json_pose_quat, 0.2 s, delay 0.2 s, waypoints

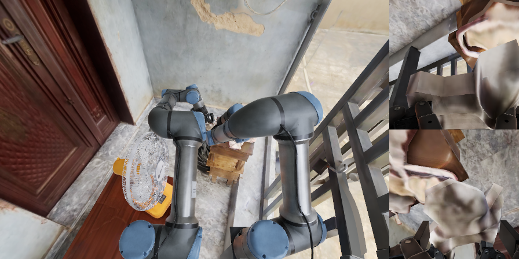R 665 -110 207, 31 28 -91, -66 75 0, 80. L 702 -79 166, -48 -40 -78, 65 -76 -1, 59. Camera -103 27 1153, 63 0 -77, 0 -100 0
{"right": {"position": [0.665, -0.110, 0.207], "rotation": [0.200, -0.343, 0.914, 0.076], "gripper": 0.080}, "left": {"position": [0.702, -0.079, 0.166], "rotation": [0.109, 0.884, 0.331, -0.311], "gripper": 0.059}}

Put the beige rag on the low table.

{"right": {"position": [0.655, -0.119, 0.235], "rotation": [0.201, -0.345, 0.914, 0.075]}, "left": {"position": [0.702, -0.078, 0.165], "rotation": [0.111, 0.883, 0.332, -0.312], "gripper": 0.019}}
